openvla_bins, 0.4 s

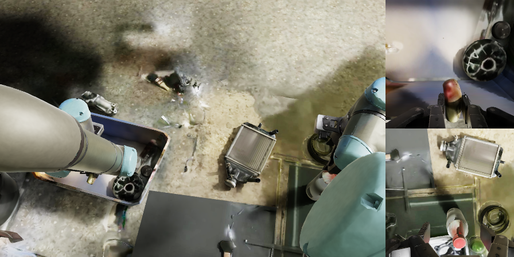R 375 76 922, -1 45 89, 26 -86 43, 73. L -328 145 1098, -7 61 79, 96 26 -12, 26. Camera 1219, 0 -45 -89

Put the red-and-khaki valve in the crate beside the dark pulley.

128 128 128 128 128 128 210 126 129 131 127 127 126 0
